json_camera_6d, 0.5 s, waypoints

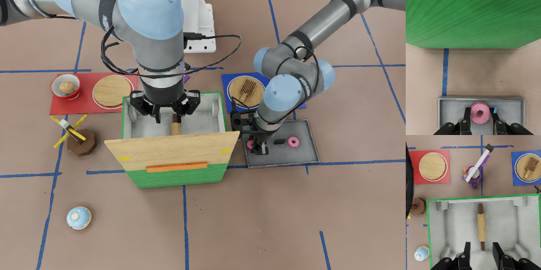R -77 -41 596, -4 41 91, 100 -1 5, 41. L 168 30 867, -4 41 91, -9 -91 41, 36. Camera 810, 4 -41 -91
{"right": {"position": [-0.077, -0.041, 0.596], "rotation": [-0.034, -0.912, 0.410, 0.998, -0.014, 0.053], "gripper": 0.041}, "left": {"position": [0.168, 0.030, 0.867], "rotation": [-0.995, 0.066, -0.077, -0.092, -0.908, 0.410], "gripper": 0.036}}

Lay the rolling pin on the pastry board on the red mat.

{"right": {"position": [-0.068, -0.039, 0.596], "rotation": [-0.101, -0.908, 0.406, 0.994, -0.074, 0.080], "gripper": 0.042}, "left": {"position": [0.168, 0.030, 0.867], "rotation": [-0.994, 0.070, -0.081, -0.097, -0.908, 0.408], "gripper": 0.000}}
